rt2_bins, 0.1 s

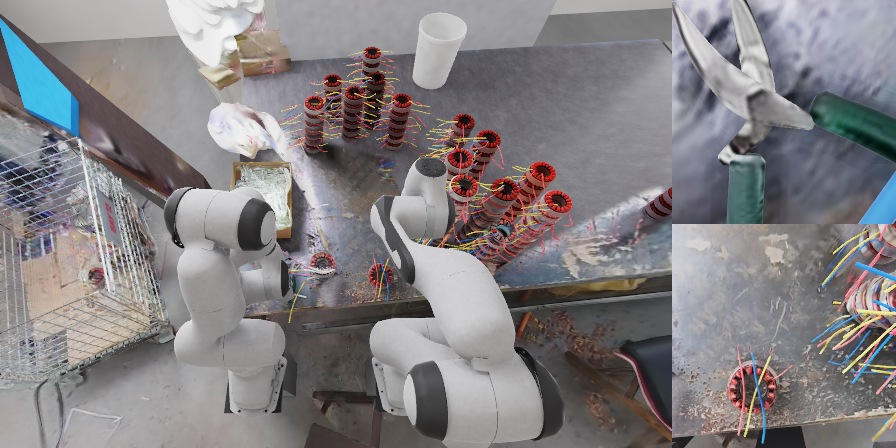R 328 -229 318, 0 0 -100, 0 -100 0, 78. L 275 184 14, -1 -1 -100, -87 -49 1, 73. Camera -159 -18 1218, 48 0 -88, 0 -100 0

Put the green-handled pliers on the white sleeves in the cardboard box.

0 128 128 128 128 128 128 0 132 128 128 128 128 128 165
